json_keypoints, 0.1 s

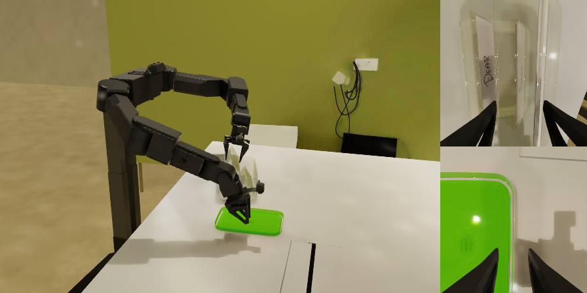R 618 -386 62, 42 6 -90, 15 -99 0, 35. L 451 -33 125, -9 -31 -95, -91 -35 20, 56. Camera 992 -1666 807, -32 88 -34, 94 34 0
{"right": {"points": [567.6, -393.7, 170.8, 614.3, -358.8, 62.3, 622.3, -413.2, 62.2]}, "left": {"points": [461.4, 3.6, 238.9, 416.3, -46.7, 132.7, 485.5, -20.1, 117.7]}}

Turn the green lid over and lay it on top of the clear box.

{"right": {"points": [565.4, -392.2, 154.9, 612.3, -357.5, 46.4, 619.9, -412.4, 46.3]}, "left": {"points": [460.7, 3.3, 222.5, 434.7, -39.6, 112.0, 466.3, -27.2, 105.2]}}
